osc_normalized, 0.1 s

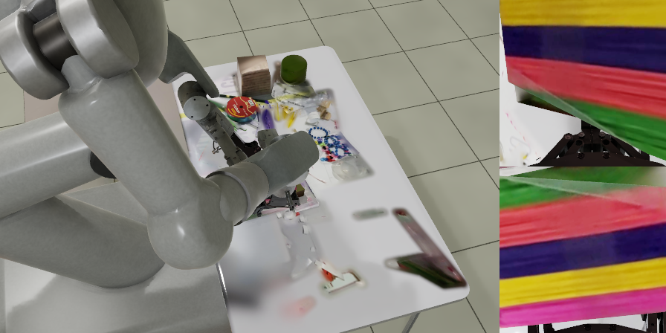R 317 -77 32, 1 24 -97, 100 -5 0, 69. L 306 46 28, 50 -24 -83, -87 -16 -47, 0. Camera 58 -763 1101, 17 60 -78, 96 -27 0

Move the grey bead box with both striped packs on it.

[0.001, -0.026, -0.009, -0.001, -0.008, 0.001, -1.00, 0.000, 0.027, -0.011, 0.000, 0.000, 0.000, 1.00]
